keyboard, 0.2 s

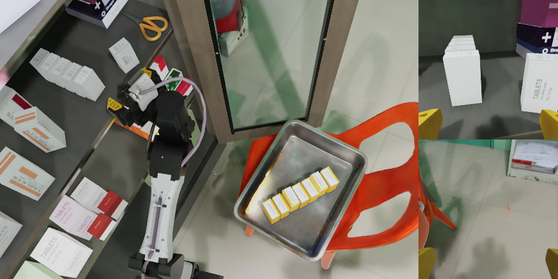R 554 970 155, 18 55 82, 98 -1 -22, 94. L -290 761 457, -78 2 63, 63 1 78, 79. Camera 1289, -11 92 38, 99 12 0

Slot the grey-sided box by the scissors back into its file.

L> d8 f4 w27 k1 e4
